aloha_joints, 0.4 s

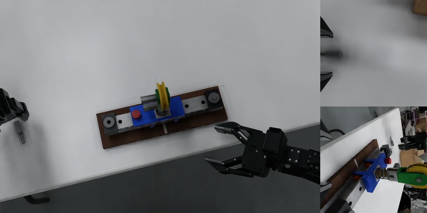R joints -17 -44 72 -80 -30 -21 8, 325 -74 44, 44 79 -42, 87 -49 0, 69. L joints -38 14 8 -57 15 88 8, 460 360 58, 5 1 -100, 24 -97 0, 57. Camera 212 70 825, 27 -5 -96, -19 -98 0
[-0.668, 0.242, 0.134, -0.994, 0.261, 1.543, 0.141, 0.54, -0.296, -0.773, 1.248, -1.394, -0.530, -0.372, 0.146, 0.64]

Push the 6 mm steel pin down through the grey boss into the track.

[-0.687, 0.250, 0.115, -0.937, 0.261, 1.511, 0.130, 0.36, -0.296, -0.773, 1.248, -1.394, -0.530, -0.372, 0.146, 0.65]
